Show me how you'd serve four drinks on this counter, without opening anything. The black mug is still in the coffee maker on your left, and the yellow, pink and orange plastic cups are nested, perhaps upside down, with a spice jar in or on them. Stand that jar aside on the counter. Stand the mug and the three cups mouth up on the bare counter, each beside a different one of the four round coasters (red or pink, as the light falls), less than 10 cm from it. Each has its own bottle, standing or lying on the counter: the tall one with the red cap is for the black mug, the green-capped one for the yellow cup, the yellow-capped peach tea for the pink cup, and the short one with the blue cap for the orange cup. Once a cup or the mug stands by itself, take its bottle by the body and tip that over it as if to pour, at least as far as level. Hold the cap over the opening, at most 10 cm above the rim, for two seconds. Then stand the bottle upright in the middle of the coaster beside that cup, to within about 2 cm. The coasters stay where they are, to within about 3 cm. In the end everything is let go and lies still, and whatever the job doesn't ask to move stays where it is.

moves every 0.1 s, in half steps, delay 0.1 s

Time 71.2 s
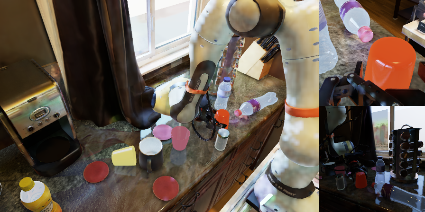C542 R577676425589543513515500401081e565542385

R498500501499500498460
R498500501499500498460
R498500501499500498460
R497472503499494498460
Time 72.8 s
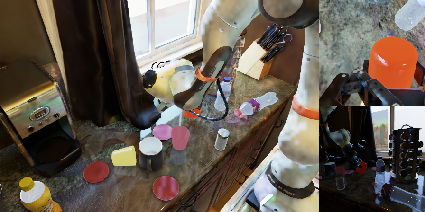C542 R542669438552576539582468452067e576530374

R449506493408474524490
R460512486404476530490
R465520484405476537490
R469522476402472545490
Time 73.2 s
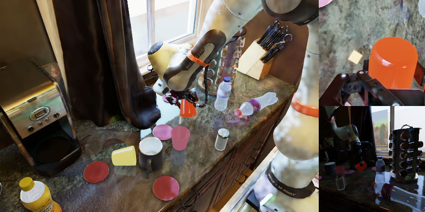C542 R537669437540592505590462481067e581530378

R470518469399470550490
R470512469411472552490
R467504472424474551490
R485516478442480543490
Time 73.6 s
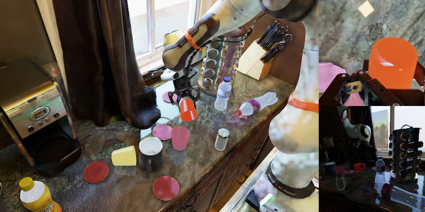C542 R536671433521592466598481509067e585534387

R499526483458486534490
R507540486474494521490
R509548490485498511490e532538552
R494542492490502506490e528536547
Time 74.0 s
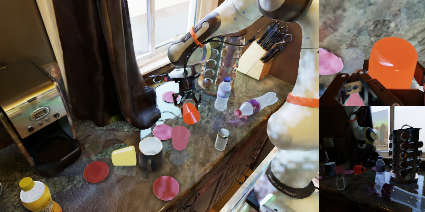C542 R540676431512586450598497518067e590539395

R484536498495502504490
R482524503
R483512505
R483504507
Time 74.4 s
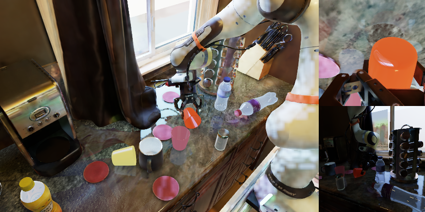C542 R540680430511585448598500520067e592542399

R485506506
R487506505
R488506507
R490506506
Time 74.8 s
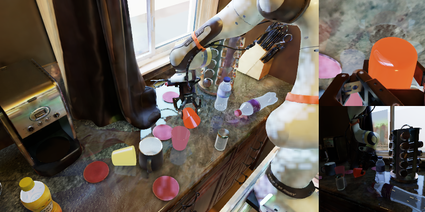C542 R538680430510585448598499519067e592543399

R493506503
R496506502
R500504500
R499504498
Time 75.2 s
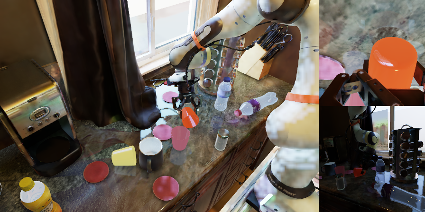C542 R538680431510585448598500518067e592543400

R499504498
R499504498
R499504498
R499504498
R499504498
R499504498
R499504498
R499504498498498501521
R499504498498498501521
R501504497498498501521
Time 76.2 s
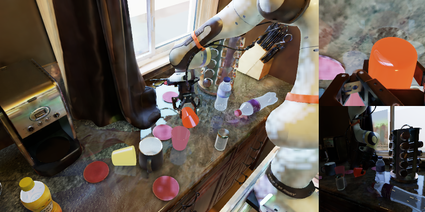C542 R538680431510585448598500518070e592543400

R500502500498500501515e509504505
R498470516503504497506e510492494
R494440533507508491500
R495418541514522486500
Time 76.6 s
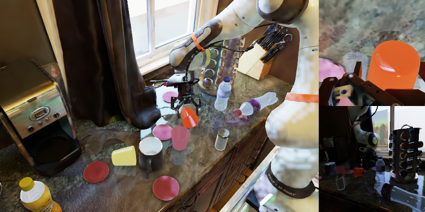C542 R536681432509585448599499516088e593544401

R498404538518532480500
R505410522524556469500
R508420503527578461500
R508436484529598456500
